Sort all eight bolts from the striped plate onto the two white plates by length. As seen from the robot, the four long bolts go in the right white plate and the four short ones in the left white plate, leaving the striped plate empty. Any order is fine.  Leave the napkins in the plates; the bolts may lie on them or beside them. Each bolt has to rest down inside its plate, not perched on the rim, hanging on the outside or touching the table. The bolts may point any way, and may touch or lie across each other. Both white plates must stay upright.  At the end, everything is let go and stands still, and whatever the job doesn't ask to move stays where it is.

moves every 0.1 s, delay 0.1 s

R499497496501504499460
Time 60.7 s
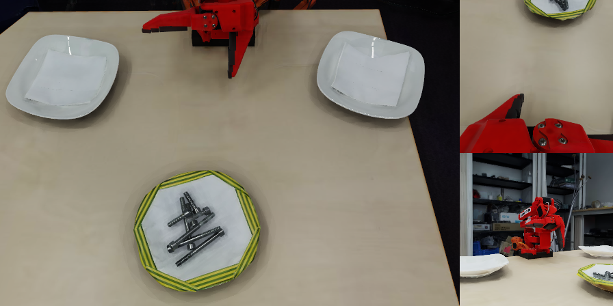C563 R495606330501588452599505511110

R498493492500506497460
R496494488502512495460
R495495484502516494460
R495498483504516493460
R494499481504516493460
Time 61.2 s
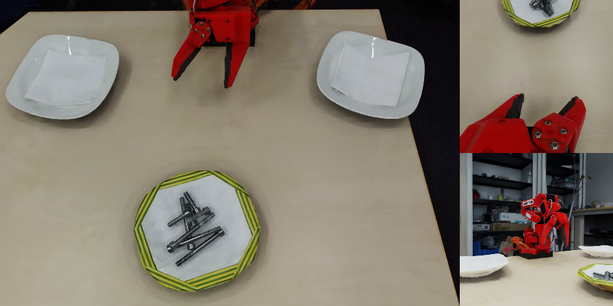C563 R494605325499589454600497492048

R494499480503516493472
R494499480503516493485
R494500479503516493495
R494500478502517493500
R494500478502517493500
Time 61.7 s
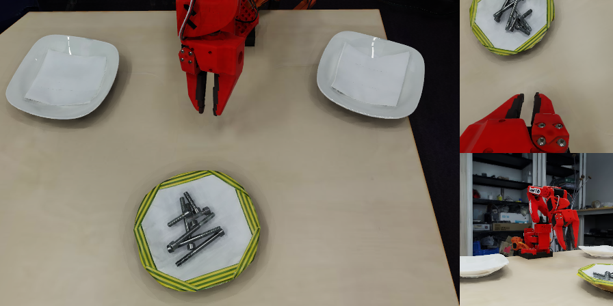C563 R491605315497591460591486462012

R494500477502516494500
R494499477502515494500
R494499477502516494500
R495500477503517494500
R495501477503516494500
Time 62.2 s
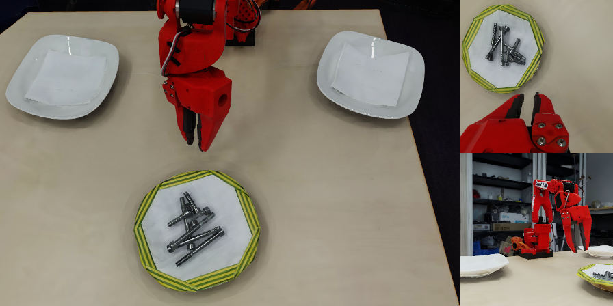C563 R488605303496593463573478435012

R495501477503516494500
R495502478502516494500
R497501485501509497500
R498502489501507498500
R498501488501509497500
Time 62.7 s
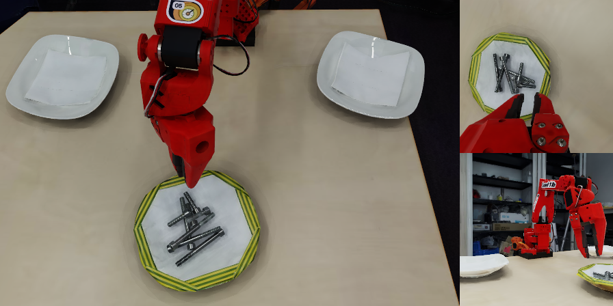C563 R485606293495594468553475419012

R498501488501508497500
R498502490501506498500
R499501493501504499500
R499501495501504499500
R499502495500504499500
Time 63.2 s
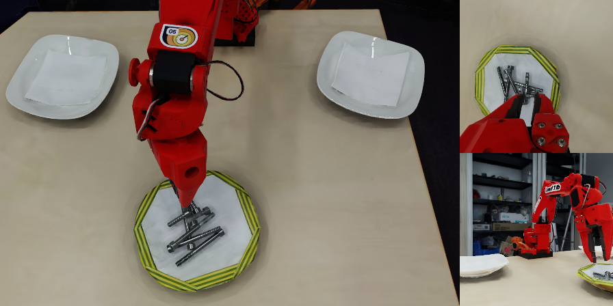C563 R485607288495595470542475413012

R499503494500504499500
R499503494500504499500
R500501496
hold
R500498499
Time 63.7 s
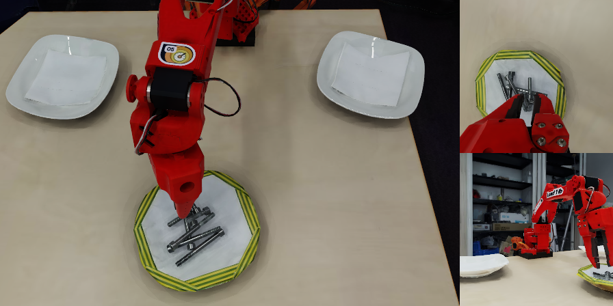C563 R484609286495596471536474410012

R500498500
R500498500
hold
R498505499
R497511498500501500500
R496513498
R498509499
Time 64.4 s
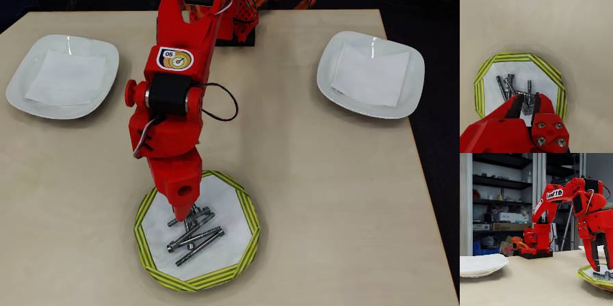C563 R483611286495596471535474410012

R499507498
R499507497
R499508497
R499508497
R500506498
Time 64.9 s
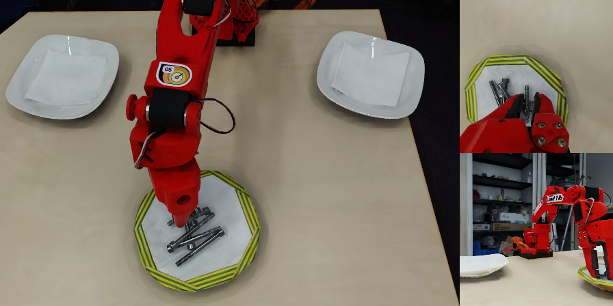C563 R483615285495596471535475410012

R500507499
R500508500
R500508501
R500506501
R500506502
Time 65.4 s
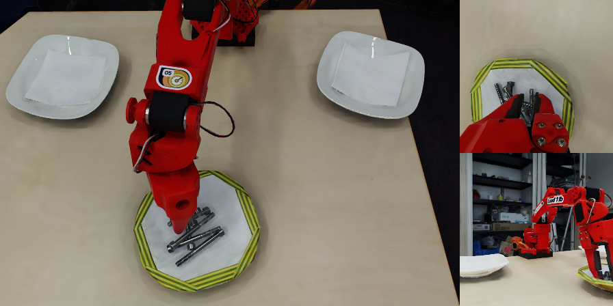C563 R483615283495595468535472411012

R500505502
R500505502
R500505502
R501504502
R501504502
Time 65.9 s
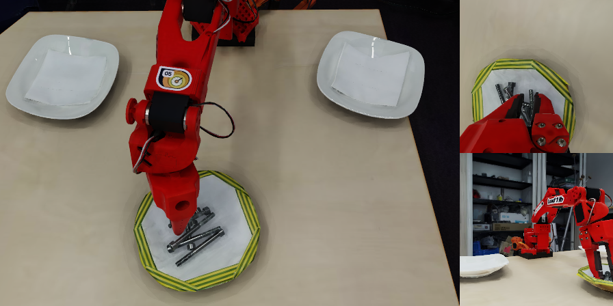C563 R483615283494594467535471411012

R500504502
R500503502
R500503502
R500502502
R500502502
R500502501
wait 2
R500501501500501500489
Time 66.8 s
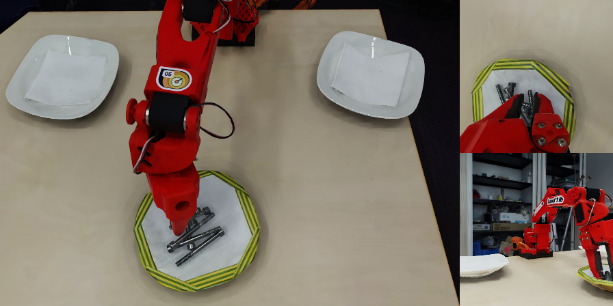C563 R483615283494594467535471411011

R500501501500501500489
R500499500500500500495
hold
hold
R501493500
R501488501
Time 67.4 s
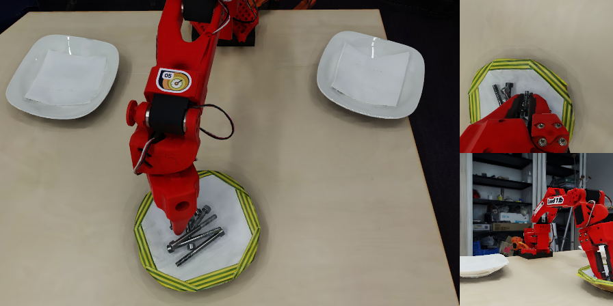C563 R483616283495595468535472410005

R504475503
R506463503497498500496
R513459504494495501496
R519461508494493501496
R514472503494495501496
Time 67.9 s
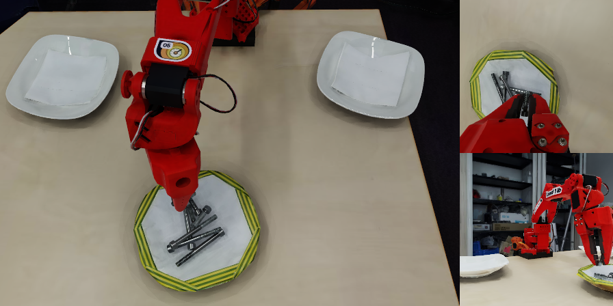C563 R484608289496597475535478409005

R508483497493497501496
R503490496495498501496
R503489495495499501496
R503489494494499500496
R503490495495499501496
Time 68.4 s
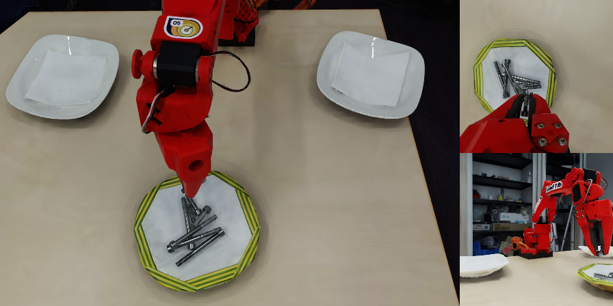C563 R487605291497597475538478410005

R502493496496499500496
R501495498
R501496498
R500498499
hold
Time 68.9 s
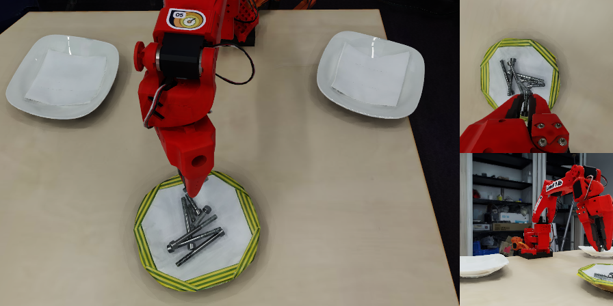C563 R487603290497596472539476411005

hold
R510498508500496500496
R520497517500492500496
R527497523500489500496
R527497523498488500496
R528498524498487500496
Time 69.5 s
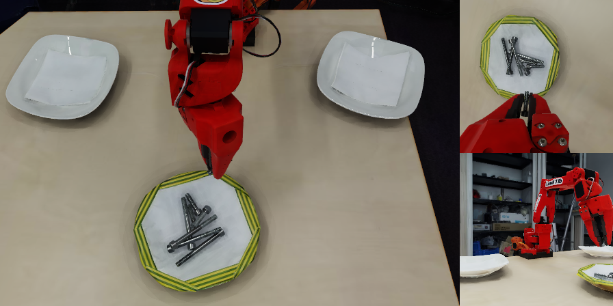C563 R495601296500595470548474416005

R518499515499491500496
R518499515499490500496
R524501521500487500496
R524500521500487500496
R524500520498486500496
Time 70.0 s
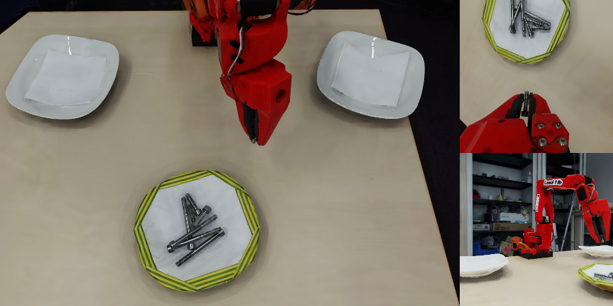C563 R507601305506595469564473428005

R526500523499483500496
R519500517500487500496
R519501517500487500496
R524502522500483500496
R528501524499479500496
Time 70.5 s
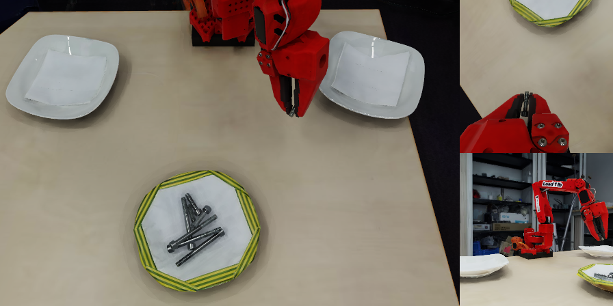C563 R518601314514594470580471447005

R528500523499480499496
R528501523499480499496
R528502524500479499496
R528503525500479500496
R528505525500479500496
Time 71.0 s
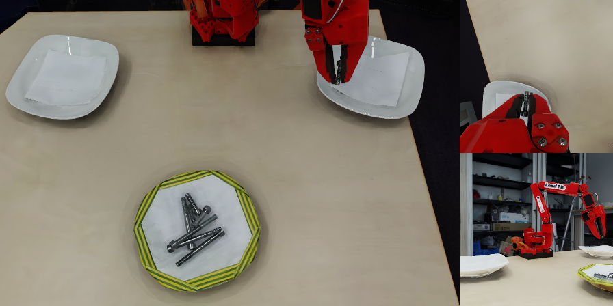C563 R533601325526593475593469479005

R526511523500481500496
R524519522501483501496
R518519517501488501496
R509525512501492502496
R506530508501495501496
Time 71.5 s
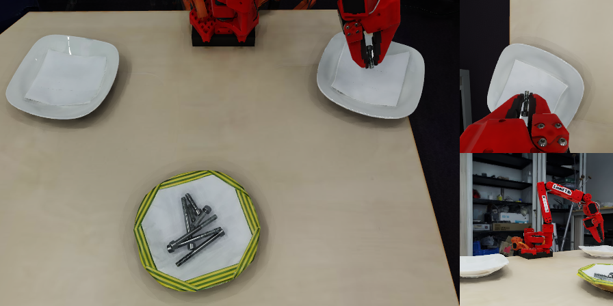C563 R546606334535592482594466506005

R500525506501497503496
R497516504501499503496
R498507502501500502514
R497504502501500502507
R498502501501500501505
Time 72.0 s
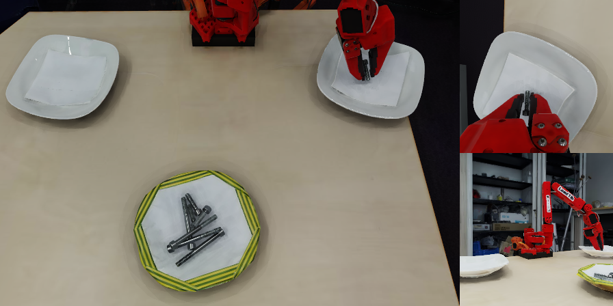C563 R547614336535592484594467509010

R498502501
R498502501
R497503501
R495492501
R493481501500501501500
R490469493499506499500
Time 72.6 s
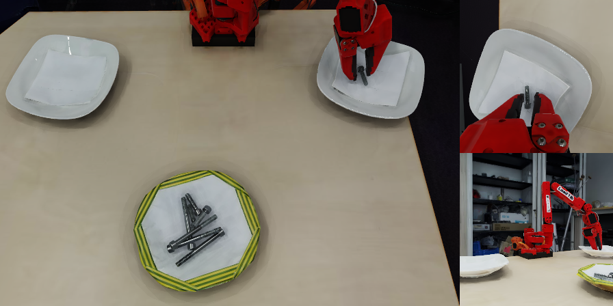C563 R545613337531594485595470509012

R485464483499512498500
R492475485498509496500
R499490492498504497500
R500497497
R500497497
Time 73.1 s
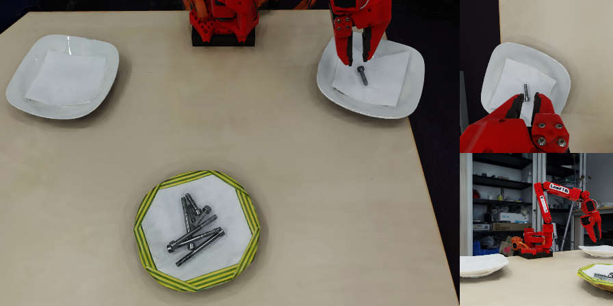C563 R541604335530594483595470502012

R500498497
R500498497
R500499498
hold
hold
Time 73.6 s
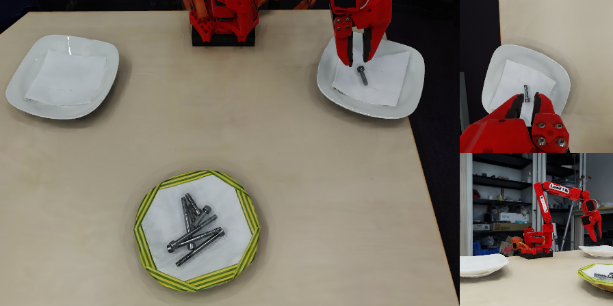C563 R541603334530594483595470501012

hold
R495499495498497501500
R490500490495493502500
R483501484493490505500
R479501480491487506500
R477502478491487508500
R477501478491487508500
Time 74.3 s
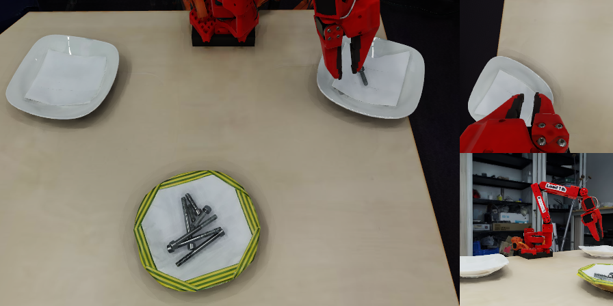C563 R535602326528593476595477521012

R477501478491487508500
R476502478492488509500
R476502479493488510500
R477502480493487510500
R478502480494487510500
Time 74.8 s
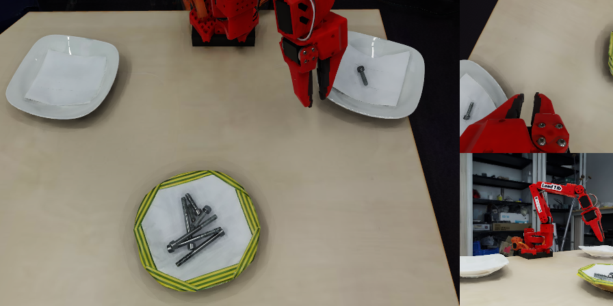C563 R524601315522592467588497548012

R478503481495487511500
R478503481496487511500
R479501480495487510500
R479501480496487510500
R480501481496487511500
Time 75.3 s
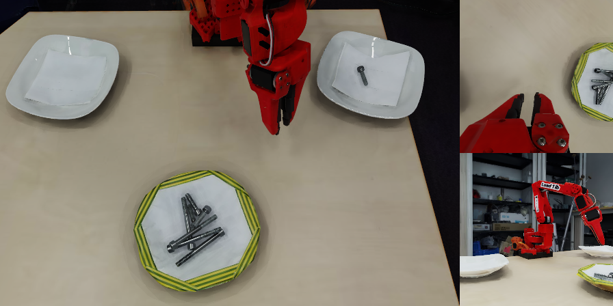C563 R513602306512592463571518569012

R481502482497486511500
R482502482498486511500
R482503483498486511500
R482503484498486511500
R482502484499486510500
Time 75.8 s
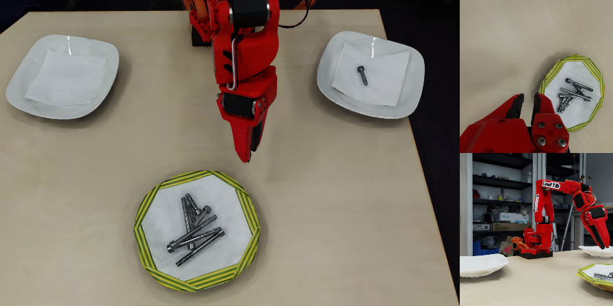C563 R504603297505592461544533583012

R483502483499486510500
R484503485500485510500
R485504486501485511500
R485504486501485510500
R486504486501485510500
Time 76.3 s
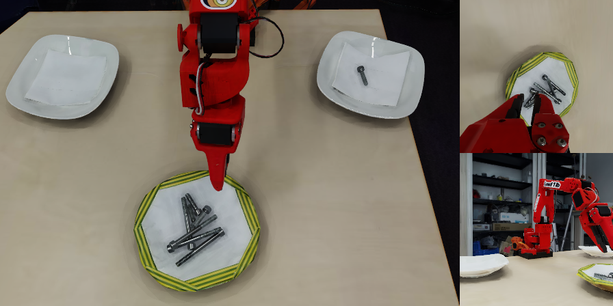C563 R496602288500591458512542590012

R487506486502485510500
R488507488502485509500
R492506493502491506500
R493506495501493504500
R495507494501491505500
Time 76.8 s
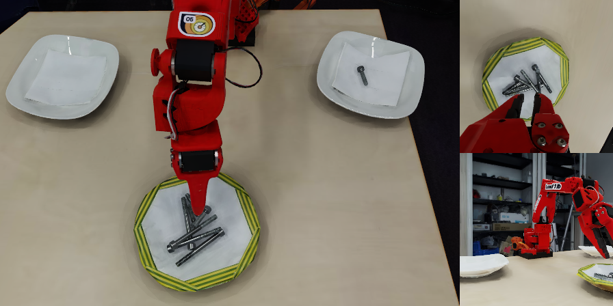C563 R491604282496591458485541590012

R495508494502492505500
R496506494501493504500
R497505498502496502500
R498506498502497502500
R499507497501495503500
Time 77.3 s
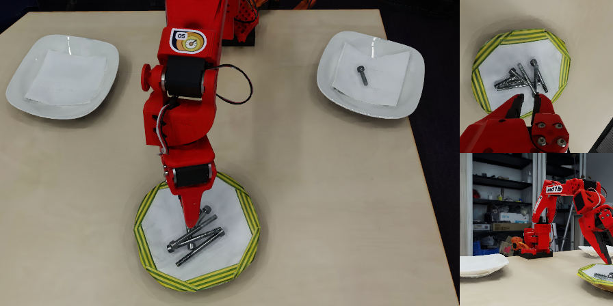C563 R489606279495590458472539588012

R499508497501494503500
R499506498501496502500
R499504499
R499502500
hold
